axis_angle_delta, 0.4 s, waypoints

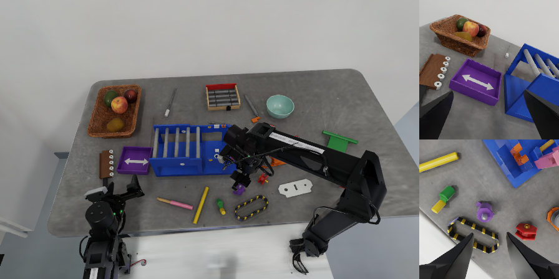R 211 -114 122, 2 4 -100, 77 -64 -1, 41. L 236 294 116, 96 -4 -28, 6 -93 36, 87. Camera -134 23 865, 57 -4 -82, -8 -100 -1

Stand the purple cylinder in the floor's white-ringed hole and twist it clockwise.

right position: -0.2 1.1 0.0; rotation: -0.58 0.43 0.69 5.3; gripper: 4.0
left position: 0.0 0.0 0.0
